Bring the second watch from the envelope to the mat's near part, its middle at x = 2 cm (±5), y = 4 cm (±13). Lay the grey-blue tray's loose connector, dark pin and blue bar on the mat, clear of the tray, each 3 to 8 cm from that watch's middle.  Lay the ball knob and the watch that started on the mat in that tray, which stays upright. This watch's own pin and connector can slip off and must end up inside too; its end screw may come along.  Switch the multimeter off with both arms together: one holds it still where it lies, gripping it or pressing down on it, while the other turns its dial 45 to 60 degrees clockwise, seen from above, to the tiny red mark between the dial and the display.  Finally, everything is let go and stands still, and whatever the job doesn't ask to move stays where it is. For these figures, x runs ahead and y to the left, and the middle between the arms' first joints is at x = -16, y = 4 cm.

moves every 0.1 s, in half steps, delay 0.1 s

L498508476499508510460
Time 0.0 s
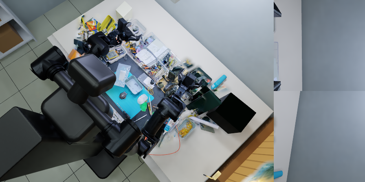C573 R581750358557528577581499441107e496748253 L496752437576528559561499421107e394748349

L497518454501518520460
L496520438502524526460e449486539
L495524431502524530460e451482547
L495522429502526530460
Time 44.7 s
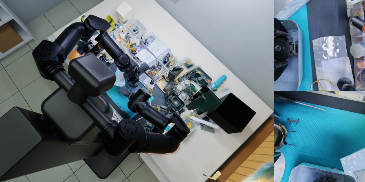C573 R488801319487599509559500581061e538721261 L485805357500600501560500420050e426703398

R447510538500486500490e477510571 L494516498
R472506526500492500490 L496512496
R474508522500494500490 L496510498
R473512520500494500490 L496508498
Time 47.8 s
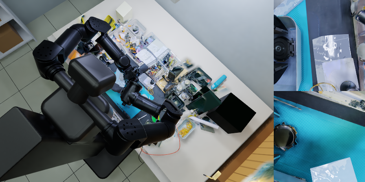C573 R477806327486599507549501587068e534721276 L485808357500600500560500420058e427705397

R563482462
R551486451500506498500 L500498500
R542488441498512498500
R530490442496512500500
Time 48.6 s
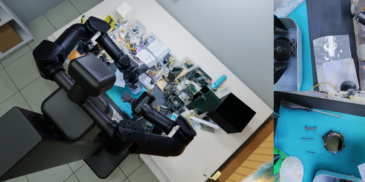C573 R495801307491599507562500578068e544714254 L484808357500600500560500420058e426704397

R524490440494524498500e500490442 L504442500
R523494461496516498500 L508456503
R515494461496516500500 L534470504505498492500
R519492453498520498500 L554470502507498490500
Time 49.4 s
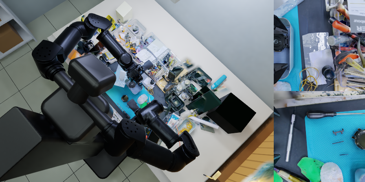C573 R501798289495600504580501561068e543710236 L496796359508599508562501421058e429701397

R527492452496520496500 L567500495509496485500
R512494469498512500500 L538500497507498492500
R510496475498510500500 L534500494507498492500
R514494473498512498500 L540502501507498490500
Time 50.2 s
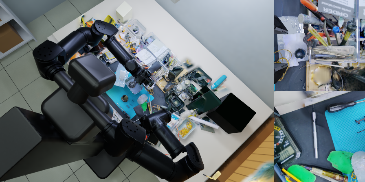C573 R508796278499600501589500545068e543701226 L513796359521596519564501424058e437705391

R507498484 L522500500502498494500
R501496486498504502500 L518500495502500496500
R503496488498506500500 L518500497502498496500
R503498488 L516500497502498496500
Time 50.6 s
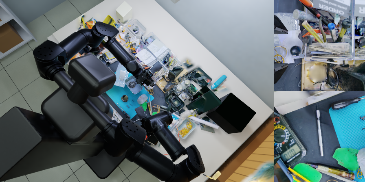C573 R510796275500600500591500542068e543699224 L516796359524595521565500424058e438707389

R505500490500504500500 L516502497502500496500
R503498490 L512502497e501516490
R498498494 L506502496e496516494
L500502494
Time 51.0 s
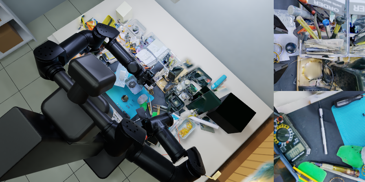C573 R511795273501600500592499540068e543698222 L519796359526594522565500424058e438708388

hold
hold
hold
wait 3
L504512506502498500483
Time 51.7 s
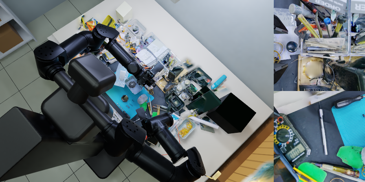C573 R511795273500600500592500540068e543698222 L519796359526594522565500424058e438709388

L505522508502498500483
L504522502500500500488
L502518498
L502516500
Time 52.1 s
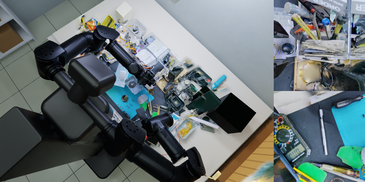C573 R511795273500600500592500540068e543698222 L520799361526594523567500425042e439711386

L504516498e497518490
L504516500e495518490
L502516496
L504514498
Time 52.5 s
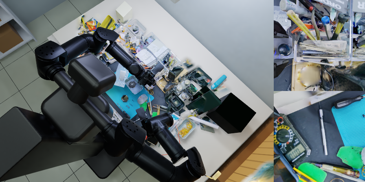C573 R510795273500600500592500540068e543698222 L520803362525594523566501425041e438713385

L504508496
L500502496
L500500494
L500500494
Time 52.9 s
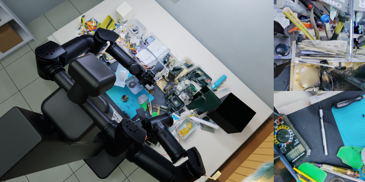C573 R510795273500600500592500540068e543698222 L521804362526594523567500425041e439714384

L500500494
L500500494
L500500494
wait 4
L500500500500500500474
L500500500500500500474
L500500500500500500483
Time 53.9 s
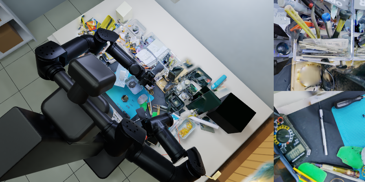C573 R510795273500600500592500540068e543698222 L521804361526594523566500425028e439714384

L500500500500500500492
L500500500500500500492
L500500500500500500492
L498484498
L496470496
L494458498
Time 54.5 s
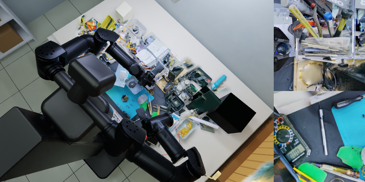C573 R510795273500600500592500540068e543698222 L520802360525594522566500425024e438713385

L490454495
L485456487
L483458485e477502514
L490474493e483506507
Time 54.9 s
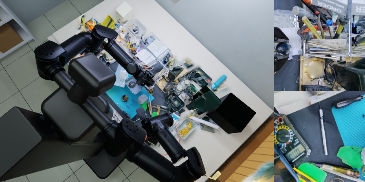C573 R510795273500600500592500540068e543698222 L517794357525594523566501425024e436711388

L498492500
L498500504
L500500506
L500500506
L500500506
L500500504
hold
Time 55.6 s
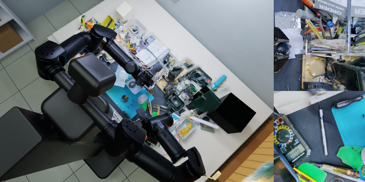C573 R510795273500600500592500540068e543698222 L517792357526594523566500425024e434712389

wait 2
L480498493500502500490
L461494485
L442496476498506500490
L432498471498508500490
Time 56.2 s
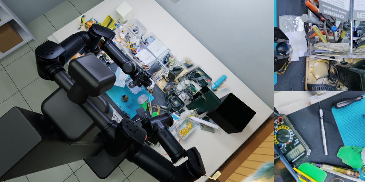C573 R510795273500600500592500540068e543698222 L512791356526594523565500424024e431713390

L453502481
L457502479
L449500478500504500490
L438508472500508502490
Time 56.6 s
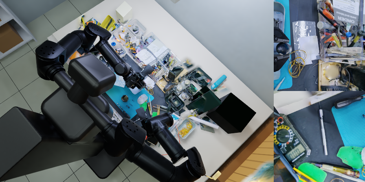C573 R510795273500600500592500540068e543698222 L502790352527594522563500423024e424714393

L442510474500506502490
L459524481
L477536488e496504498
L486538493e504502496
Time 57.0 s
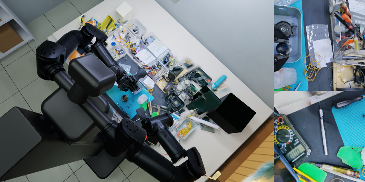C573 R510795273500600500592500540068e543698222 L493794348528594521561500421024e419716394

L494520496
L500514498
L502516496
L500520496
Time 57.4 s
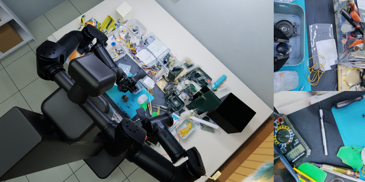C573 R510795273500600500592500540068e543698222 L492798348527594522561500421024e420716393

L498518494
L498516496
L500516494
L500516496
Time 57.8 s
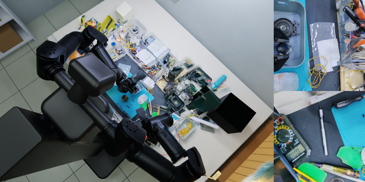C573 R510795273500600500592500540068e543698222 L492802348527594522561500421024e420718392

L500510494
L498504496
L500500494e506492502
L500500496e506492502
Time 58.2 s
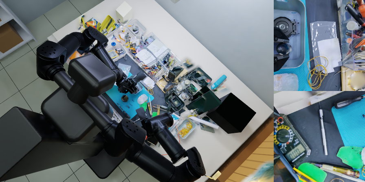C573 R510795273500600500592500540068e543698222 L492803348527594522561500421024e420718392

L500500496
L500500496
L500500496
hold
hold
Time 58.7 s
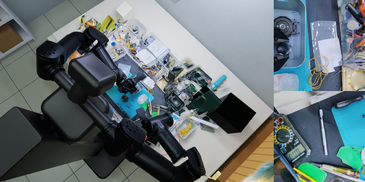C573 R510795273500600500592500540068e543698222 L492803348527594521561500421024e421718392

hold
hold
R500502500500502500460 L500498500498502500514
R500504500500502500460 L500498500498502500508
R504506500500500500460 L498496504502500500505
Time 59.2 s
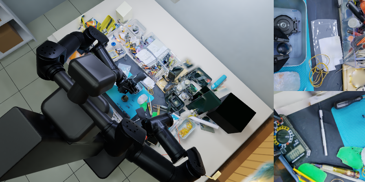C573 R510795273500600500592500540048e543698222 L492803347528594520560499420028e421717392

R502506502500500500479 L498494502
R500504500500500500491 L493468491
R500504500 L489444487496500500500
R500506500 L508452465482502493500
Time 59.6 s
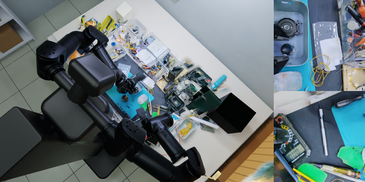C573 R510796273500600500592500540018e543698222 L490799346527594521560500420031e421717392

R502506500 L526468446473504488500
R500506500 L519484459479504490500
R500506500 L519494457478504492500
R500506500 L524500444473504490500
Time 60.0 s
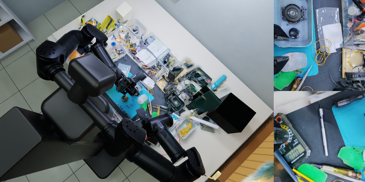C573 R511797273500600500592500540018e543698222 L494793337533594505558484420031e419716393

R500504500e505496508 L521498453478504492500
R500504500e507496511 L519500453478504492500
R506504504 L528498440473504490500
R506504504 L519500451478504492500
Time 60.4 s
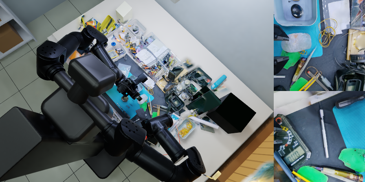C573 R510798272499600500592501540018e543698223 L499793326539591488554466423031e419718392

R504504504 L521498451478504492500
R504506502 L526498442473506490500
R502506502 L521498453478504492500e497524482
R502506502 L521500455478502492500e496526478
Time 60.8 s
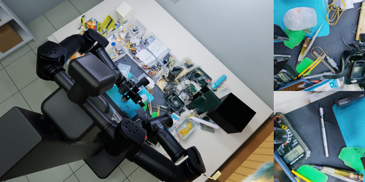C573 R510799273500600500592500540018e543698223 L503793315544585471548450428031e421721389

R500506502 L528498438471504490500
R500504500 L519500451478504492500
R500506500 L519500453478504492500
R502508500 L526498442473504490500
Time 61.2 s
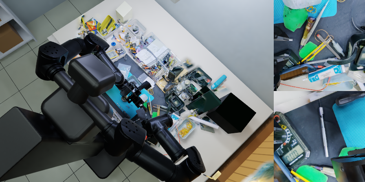C573 R511800273500600500592500540018e543698223 L508792305548576456542436436031e421725385

R500506500 L519500457480504495500
R500506500 L517500459482504495500
R500506500 L526496450475504490500e506526464
R500508500 L524500440473504490500e509532457
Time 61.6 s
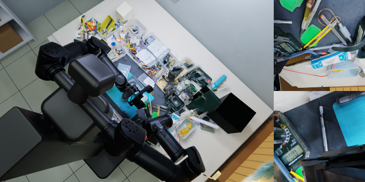C573 R511801273500600500592500540018e543699223 L512792295551565443536424446031e424728380

R500508500 L524504448476502492500
R500506500 L514504465484502497500
R500504500 L509514481488502497500
R500504502e505498510 L505524488490502497500
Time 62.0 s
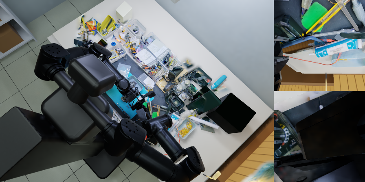C573 R511802273500600500592500540018e543699223 L516792286553553433531415457031e426732373

R500504502e505498510 L501528490494502498500
R506502504 L499522492494500500500
R506502504 L498514494e495512484
R504504502 L498512498e493512487
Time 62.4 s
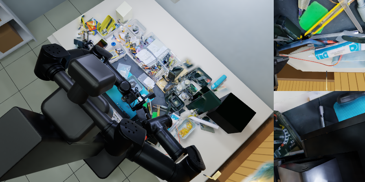C573 R510802272499600500592501540018e544699224 L517797284553549431529413461031e427734370

R504504502 L500512500
R504504502 L500512502
R504506502 L498514502
R504506502 L496516504
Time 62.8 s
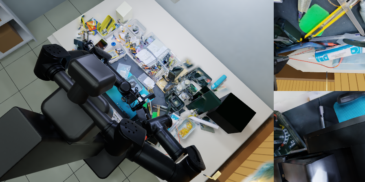C573 R510802272499600500592501540018e544699224 L517798284553548430529412462031e427735369

R504506502 L496516504
R504506502 L494514504
R504506502 L494514504
R504506502 L494514504
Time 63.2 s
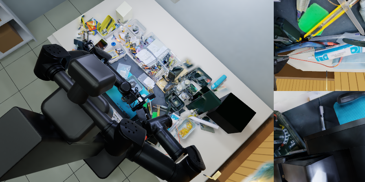C573 R510802272499600500592501540018e544699224 L517798284553547430528412463030e427735368

R504506502 L494514504
R504506502 L494514504
R504506502 L494514504
R504506502 L494514504
R504506502 L494514504
R504506502 L494514504
R504506502 L494514504
R504506502 L494514504
R504506502 L494514504
R504506502500500498488 L494514504
R504506502500500498488 L494514504
R500502500500500500492 L494514504
R498500500 L494514504
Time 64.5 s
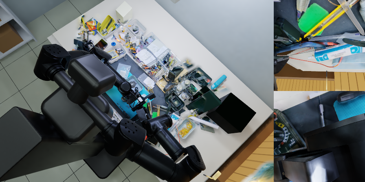C573 R511802273500600500592500540008e544699224 L517798284553547430528412463030e427735368

R500500500 L494514504
L494514504
R500502500500510500500 L494514506
R500502500500522500500 L494514504
